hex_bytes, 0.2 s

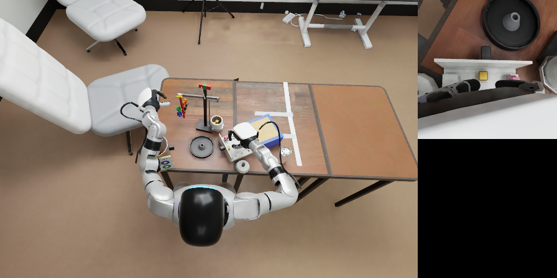R 117 996 535, -47 88 -1, -37 -19 91, 21, tips -19 118 168, -20 150 172, -20 111 95, -39 113 88, -57 125 83. L -192 839 675, 62 64 45, -55 -5 83, 22, tips 5 118 169, 5 152 171, 13 112 98, 34 115 95, 53 125 92. Camera 1067, 0 87 49, 100 0 0

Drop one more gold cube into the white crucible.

7FC7EE86C800800800BA6800800800800800800800800800800800800800800800800800800800800800C12800800800800800800800800800800800800800800800
